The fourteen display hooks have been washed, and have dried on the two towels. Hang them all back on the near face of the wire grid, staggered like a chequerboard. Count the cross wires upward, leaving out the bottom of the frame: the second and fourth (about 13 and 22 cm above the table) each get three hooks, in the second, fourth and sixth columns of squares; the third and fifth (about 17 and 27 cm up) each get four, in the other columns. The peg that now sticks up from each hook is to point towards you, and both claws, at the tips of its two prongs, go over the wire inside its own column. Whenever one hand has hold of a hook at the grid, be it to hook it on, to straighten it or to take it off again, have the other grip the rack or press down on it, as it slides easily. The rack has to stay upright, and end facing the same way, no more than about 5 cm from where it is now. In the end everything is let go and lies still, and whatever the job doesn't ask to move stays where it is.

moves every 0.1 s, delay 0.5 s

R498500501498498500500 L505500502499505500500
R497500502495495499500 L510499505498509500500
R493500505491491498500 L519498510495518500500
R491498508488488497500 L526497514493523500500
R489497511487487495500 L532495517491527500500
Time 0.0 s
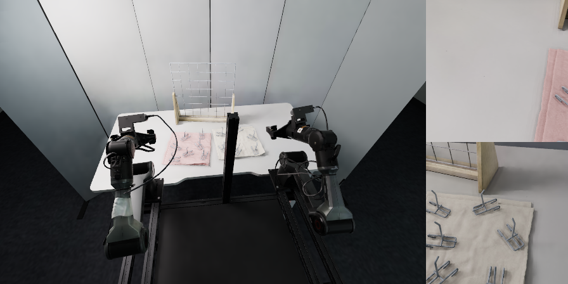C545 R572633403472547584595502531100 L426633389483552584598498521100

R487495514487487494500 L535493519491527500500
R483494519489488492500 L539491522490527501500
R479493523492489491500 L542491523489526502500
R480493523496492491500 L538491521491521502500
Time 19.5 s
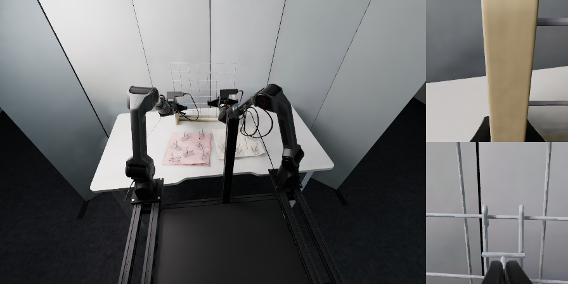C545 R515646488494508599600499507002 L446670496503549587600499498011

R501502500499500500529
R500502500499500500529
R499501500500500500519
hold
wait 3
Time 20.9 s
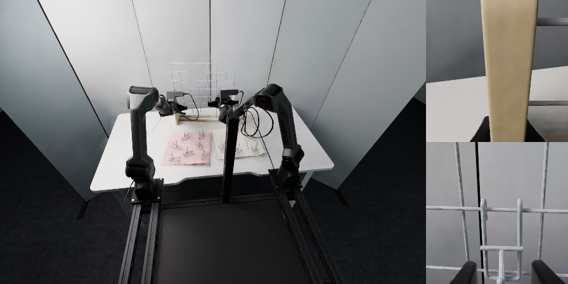C545 R515647486493510599600499507029 L446670496503549587600499498011

R511521491472487529500
R511523493469491528500
R511524492466493526500
R512526492463497523500
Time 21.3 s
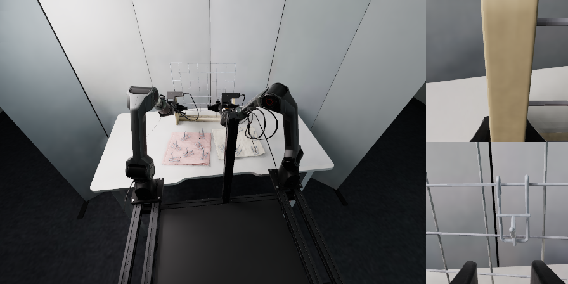C545 R516647474484518597598511514029 L446670496503549587600499498011

R513527491461500520500
R515527491460505514500
R516524492460509509500
R515522492463512502500
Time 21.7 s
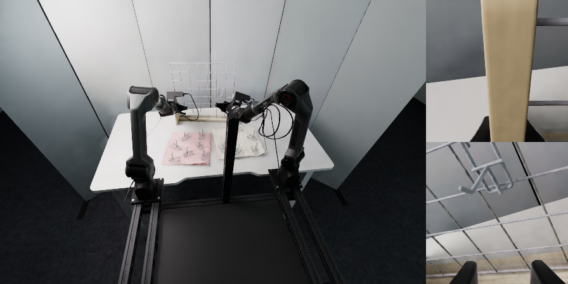C545 R521654472465540585587549512029 L446670496503549587600499498011

R512515495474510499500
R516520495474513493500
R519524496474516486500
R522527495471521481500
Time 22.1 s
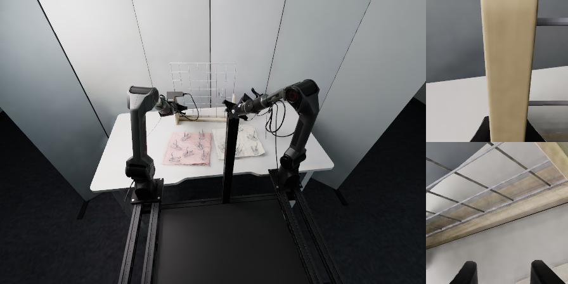C545 R526663468459566562575564482029 L446670496503549587600499498011

R523526495476523477500
R520523493481521475500
R517518494488518477500
R515514495492516479500
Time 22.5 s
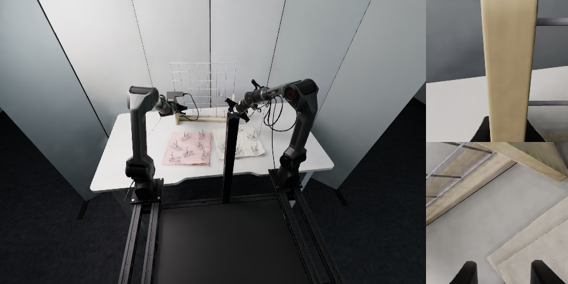C545 R529668466469584544572551453029 L446670496503549587600499498011

R512510497496512483500
R510507498498509486500
R507504499498505491500
R505502500499503495500
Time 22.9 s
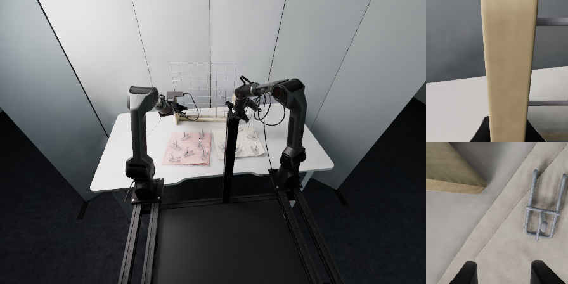C545 R535675465500596526566520427029 L446670496503549587600499498011

R503501500499501497500
R503501500
R503501500
R502501500
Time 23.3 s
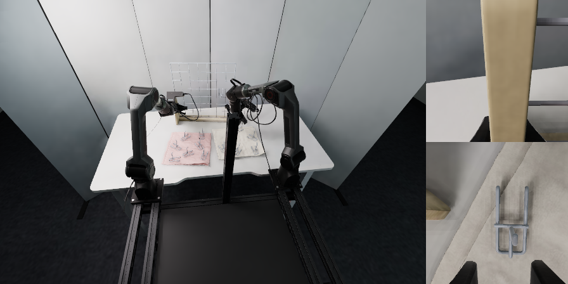C545 R538678464517596523559509420029 L446670496503549587600499498011

R502501500
R502501500
R503501500
R502501500
R502501500
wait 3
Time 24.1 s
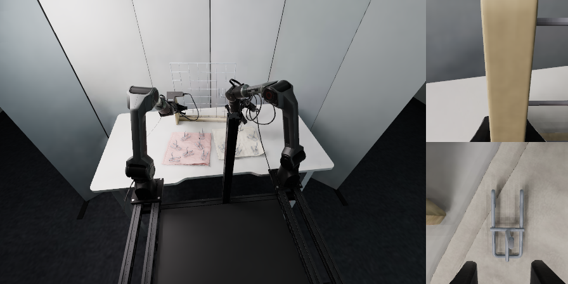C545 R538678464518596522559508420029 L446670496503549587600499498011

hold
hold
hold
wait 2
R503502501498499505500
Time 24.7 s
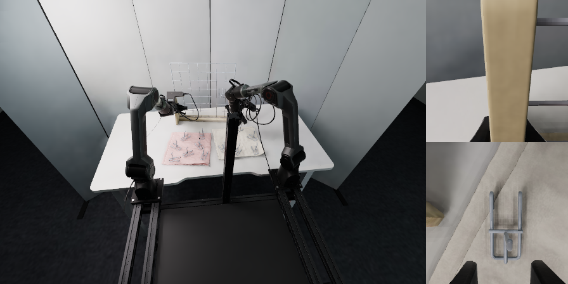C545 R538678464519596522559507420029 L446670496503549587600499498011

R507504502495499510500
R507511503495498511500
R506515504496499511500
R502518504498499508500
R501520504500499505500
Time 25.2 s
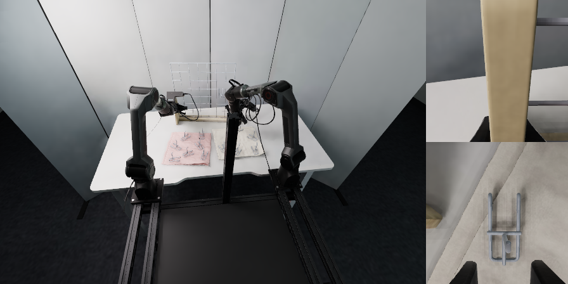C545 R539678464519596521559506420029 L446670496503549587600499498011

R500520504
R500520503
R501512502
R501505501
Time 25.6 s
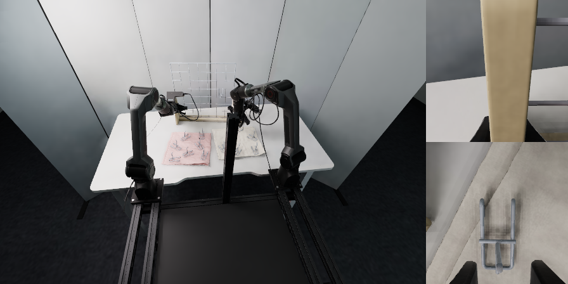C545 R541682465510598516559507420029 L446670496503549587600499498011

R502502500500500501471
R502501500500500501471
R502501501500500501485
R502501501
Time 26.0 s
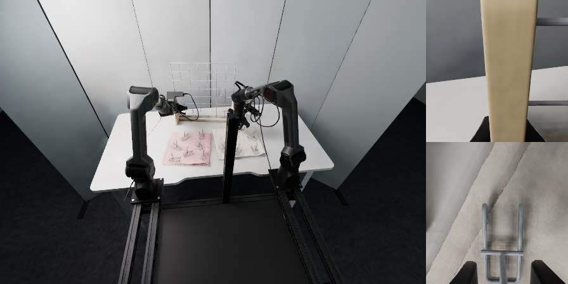C545 R541688465508598516560508420029 L446670496503549587600499498011

R501501501
hold
R501490501
R501479500
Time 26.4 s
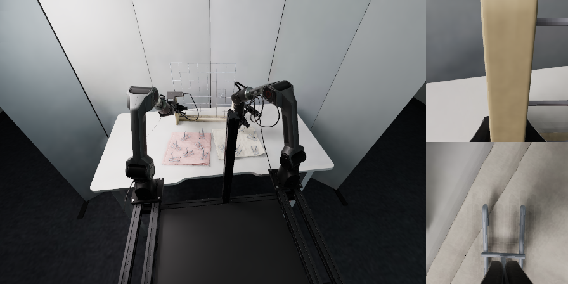C545 R541688465508598516559508420002 L446670496503549587600499498011

R500480501
R500485501
R499492501
R500495500
R499495501
R499495501
R499495501
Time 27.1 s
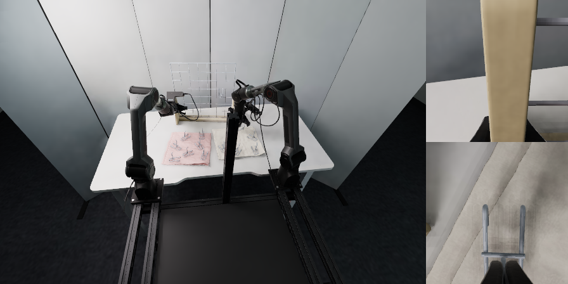C545 R541684466508598516560508420002 L446670496503549587600499498011

R499495501
R499495501
R500496501
R501497501
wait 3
R500492500
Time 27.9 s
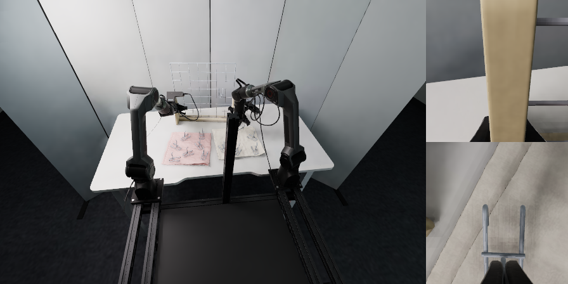C545 R541683466507598516560508420002 L446670496503549587600499498011

R500485500
R499472500500499501499
R499462500501498502499
R495461502507491511499
R492465503513484519499
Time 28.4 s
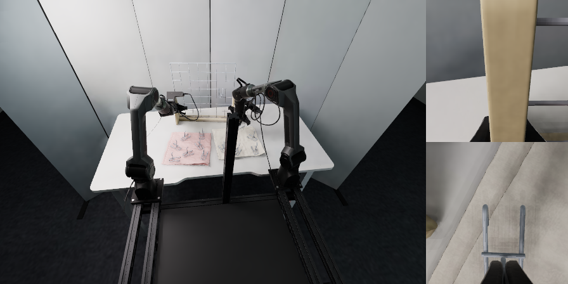C545 R541682466507598516560509420002 L446670496503549587600499498011

R489476505520479522499
R485484508526478521499
R483488509532479516499
R484487511536481512499
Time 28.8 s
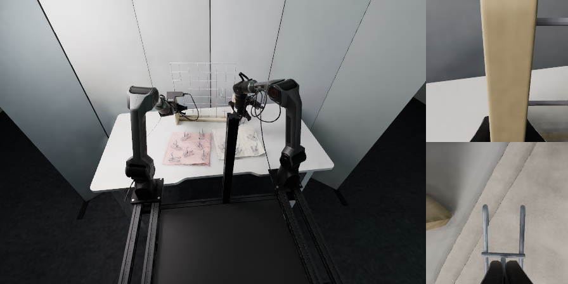C545 R541671466503598518562512422002 L446670496503549587600499498011

R485485512539484505499
R487483513541488499499
R487483512539491493499
R490486509529494492499
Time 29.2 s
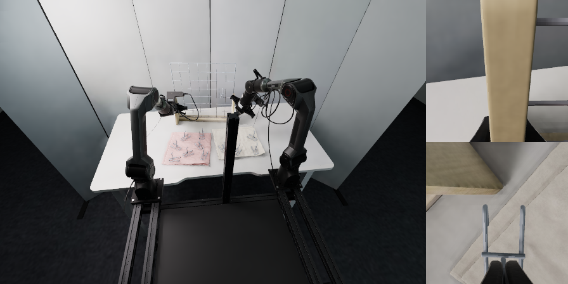C545 R537665467474589538571544445002 L446670496503549587600499498011

R493486509529496488499
R494487508530498483499
R493487508534499477499
R493490507533502472499
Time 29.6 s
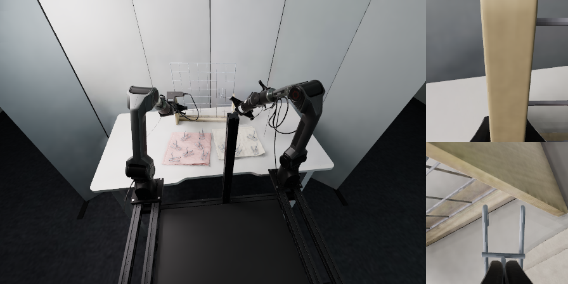C545 R533662470462567564576562481002 L446670496503549587600499498011

R495491507531505470499
R497492509527507470499
R498491511524509472499
R498491516520508477499
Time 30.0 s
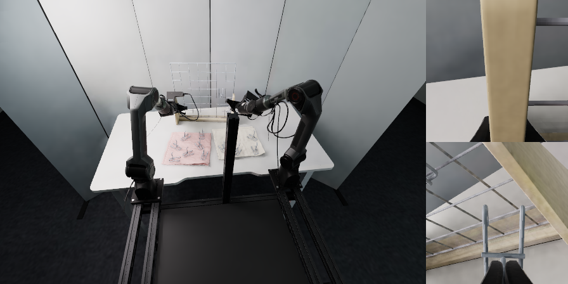C545 R529656472467548581585552504002 L446670496503549587600499498011

R499491519516508481499
R500494519511505488499
R501497518507503493499
R502498512504502497499
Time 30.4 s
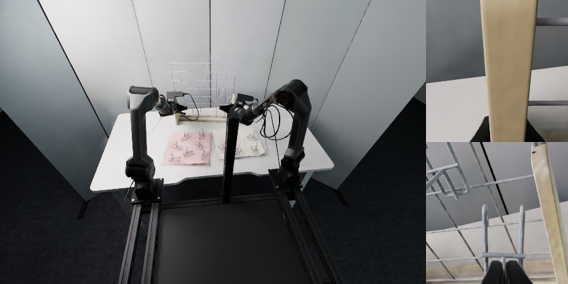C545 R527654475483530594597520511002 L446670496503549587600499498011

R501499507503501498499
R500498503502500498499
R499499502
R499499502
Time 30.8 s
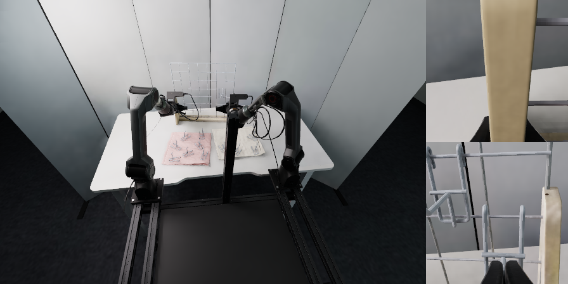C545 R526653480492520598600504507002 L446670496503549587600499498011

R499499502
R499499502
hold
hold
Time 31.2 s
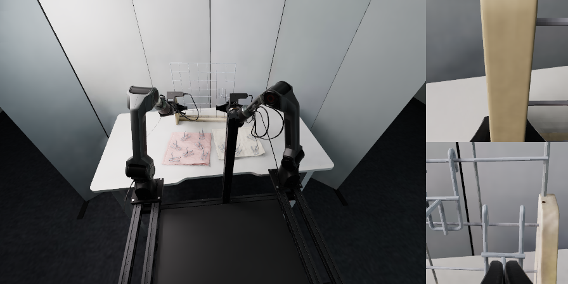C545 R527653482493519598600503507002 L446670496503549587600499498011

hold
hold
hold
hold
hold
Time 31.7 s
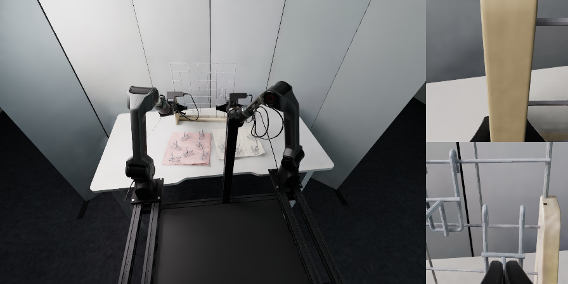C545 R526653482493519598600502507002 L446670496503549587600499498011

hold
hold
R500503505499501500499
R500507511499502500499
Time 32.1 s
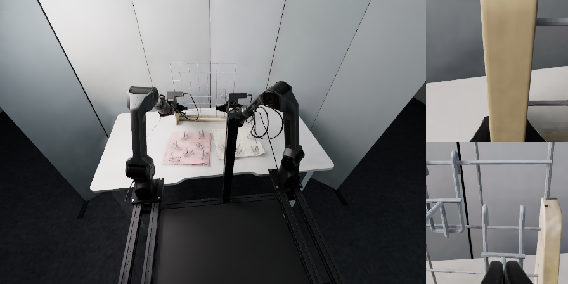C545 R526652482493518598600501507002 L446670496503549587600499498011

R500508512
R500508510498502501499
R500506506
R499504504
R499506504
R499508505498501500499
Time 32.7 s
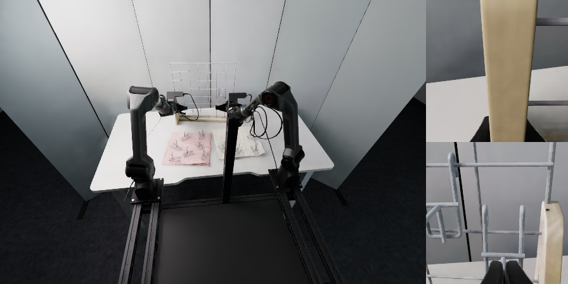C545 R526653485495518598600501505002 L446670496503549587600499498011

R499512502497501499499
R499514499497500498499
R500513498497500499499
R501513497497500499499 L502500500
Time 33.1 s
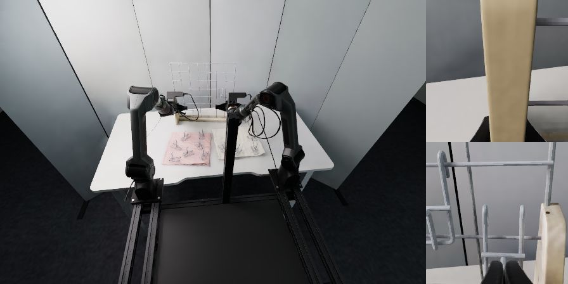C545 R527654487496518598600502504002 L446670496503549587600499498011

R501513496496500499499 L502500500
R501514496496500499499 L502500500
R501512496496500499499
R501508496497500500499 L502501500
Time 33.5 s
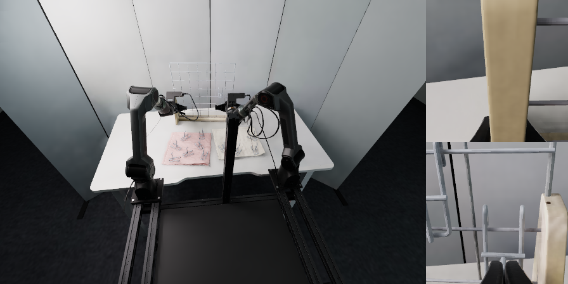C545 R526656488496518598600500504002 L445670496502549587600499498011

R501505495
R501506495
R501506496
R501506496
